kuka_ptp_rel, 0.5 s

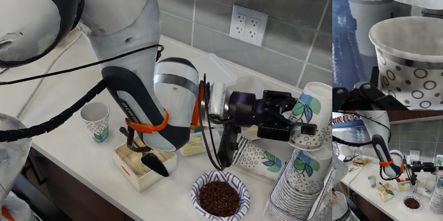R joints -61 10 45 -144 -130 96 143, 504 -344 332, 36 -93 10, 93 34 -16, 76. Camera -32 -404 797, 56 45 -70, 63 -78 0

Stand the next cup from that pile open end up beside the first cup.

PTP_REL {A1 8.67, A2 -3.15, A3 7.69, A4 -2.86, A5 15.88, A6 -2.98, A7 -30.14}
GRIP(75.5)
